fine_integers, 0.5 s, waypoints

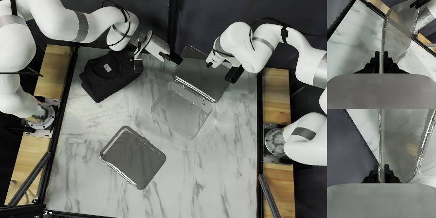R 266 -177 240, 26 11 -96, -87 47 -18, 11. L 277 -50 174, -19 -84 -50, -81 -16 57, 7. Camera -250 -28 1153, 30 2 -95, 11 -99 2
26625,-17737,23960,-14903,24399,-640,1059,27707,-5016,17374,18207,-10864,3753,658

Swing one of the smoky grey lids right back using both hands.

28627,-19058,21387,-14902,24779,466,458,28921,-5549,16050,18659,-9398,2826,164
